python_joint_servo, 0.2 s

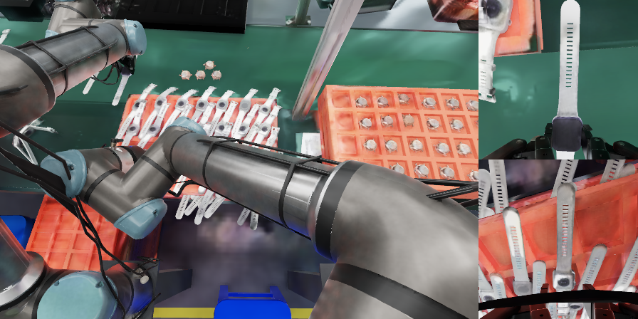R joints 146 -66 100 -132 -120 72, 350 224 111, 49 -17 -85, 31 95 -1, 42. L joints 88 -57 87 -128 -91 5, 707 409 62, 13 -1 -99, 12 99 0, 35. Camera 76 -5 737, 39 1 -92, 1 -100 -1
right.servo_j([2.555, -1.147, 1.737, -2.312, -2.096, 1.264])
right.gripper.move(0.042)
left.servo_j([1.538, -0.993, 1.527, -2.235, -1.584, 0.086])
left.gripper.move(0.035)

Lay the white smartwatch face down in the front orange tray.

left.servo_j([1.538, -0.998, 1.526, -2.233, -1.584, 0.087])
left.gripper.move(0.010)
